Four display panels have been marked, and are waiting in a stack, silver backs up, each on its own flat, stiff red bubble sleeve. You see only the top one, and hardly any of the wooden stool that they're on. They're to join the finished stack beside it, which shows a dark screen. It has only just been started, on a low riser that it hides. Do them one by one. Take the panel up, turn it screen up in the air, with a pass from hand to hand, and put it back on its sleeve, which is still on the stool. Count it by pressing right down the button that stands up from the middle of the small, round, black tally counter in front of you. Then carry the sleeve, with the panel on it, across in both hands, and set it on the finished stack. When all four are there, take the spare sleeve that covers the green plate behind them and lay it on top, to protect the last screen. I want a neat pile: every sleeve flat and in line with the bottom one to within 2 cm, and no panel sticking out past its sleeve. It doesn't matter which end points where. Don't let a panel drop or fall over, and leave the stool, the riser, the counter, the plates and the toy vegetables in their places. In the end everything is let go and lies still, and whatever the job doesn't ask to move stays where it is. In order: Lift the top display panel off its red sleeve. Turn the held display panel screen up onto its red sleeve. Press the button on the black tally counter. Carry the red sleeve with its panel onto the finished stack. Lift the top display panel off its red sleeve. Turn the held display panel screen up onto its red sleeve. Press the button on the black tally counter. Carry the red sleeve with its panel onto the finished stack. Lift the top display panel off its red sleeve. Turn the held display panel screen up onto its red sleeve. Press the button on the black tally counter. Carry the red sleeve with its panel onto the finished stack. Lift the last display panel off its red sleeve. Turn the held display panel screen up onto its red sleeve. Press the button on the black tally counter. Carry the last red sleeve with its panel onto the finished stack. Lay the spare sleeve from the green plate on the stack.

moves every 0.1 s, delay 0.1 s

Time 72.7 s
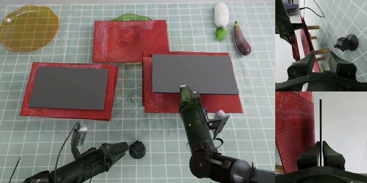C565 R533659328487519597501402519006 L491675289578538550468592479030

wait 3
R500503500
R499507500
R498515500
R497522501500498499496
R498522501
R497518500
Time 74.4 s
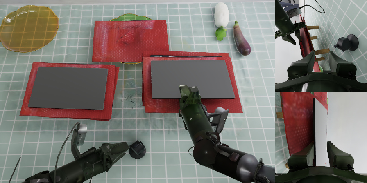C565 R534666329484541590499409542027 L492675289578538550468592479030

R498509486492499503500 L503501501
R497507482494499503500 L505502503
R497504478495498503500 L514505509
R498502476496498502500 L522506514
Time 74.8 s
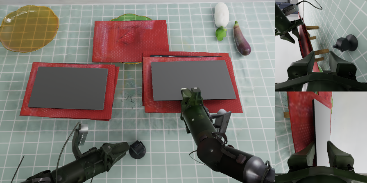C565 R534666326484546587500412547027 L492676289577540550467592478030

R502498479500497502500 L529507518
R505496482503495503500 L531508520502500498500
R510497486506492505505 L525511516502500498500
R512498489509489506505 L518514512502500498500
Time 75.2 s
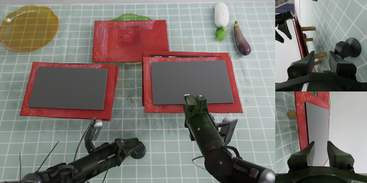C565 R536663320481542589501410543028 L500682294577542549465591477030

R515499490509488508506 L511515507502500498500
R516501490508487508500 L507515504502500498500
R518504488505488505505 L503515502
R520506487502489502500 L500515500
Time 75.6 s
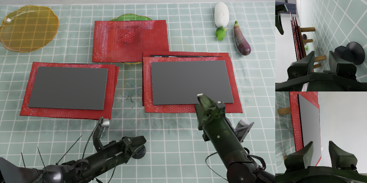C565 R544659318469525592504404527036 L504686297578538550469593479030

R519510488498493498500 L497514498
R518513489495496496500 L495513497498499504500
R513516492493498496500 L495505496498499505500
R508516495493500497500 L495497496498500506500
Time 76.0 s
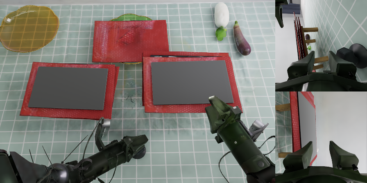C565 R550657315462519591502402521038 L505686297579534551472594481030

R505515498493501499500 L496481497499498504500
R506515499493502499500 L499466499500497500500
R506514500493503500500 L512454505504491493500
R505514500493503500500 L523447511507485488500
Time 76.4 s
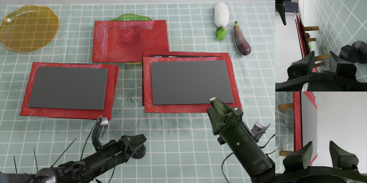C565 R551657314461520590500402522038 L504680297577536552470593480030

R504511500495502500500 L538455520507477488500
R503507500497501500500 L546464527505470489500
R501504499 L548485529500465494500
L545501528497461497500
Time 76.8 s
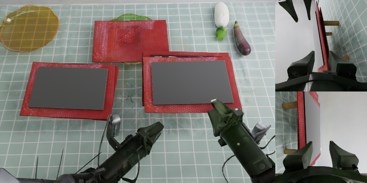C565 R552660314462524590501403526038 L518668303565523572487597481030

L532514523492462500500
L521521518490465502500
L510517510491475502500
L504512504493484502500
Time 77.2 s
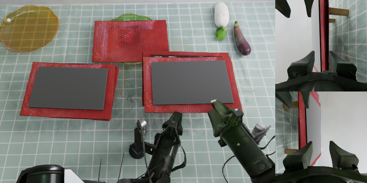C565 R552660314462524589501404526038 L529672311531528591498596472030

L502504499496493501500
L502500497
L503498497
L504497496
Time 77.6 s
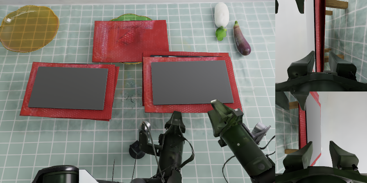C565 R552660314462524589501404526038 L529675313521532592499595468030

L504497496
L504497497
L504498497
L503498498
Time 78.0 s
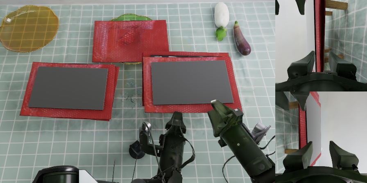C565 R552660314462524589501404526038 L529675312521532592499595467030

L502499499
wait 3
L500500502
L501501504
L502501511
L503503516
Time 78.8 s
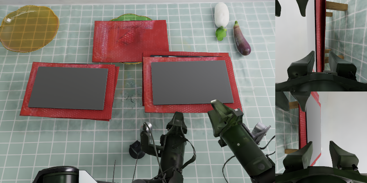C565 R552660314462524589501404526038 L530674312522532592499595467030

L503504521
L504504523
L505503519
L504503515
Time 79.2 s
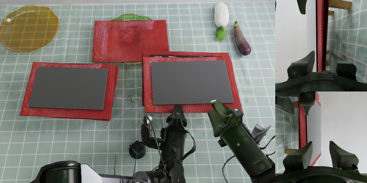C565 R552660314462524589501404526038 L530675318521533592500594467030

L504497509501502500500
L503492505502502500500
L502482503503502500495
L502473503504501500495
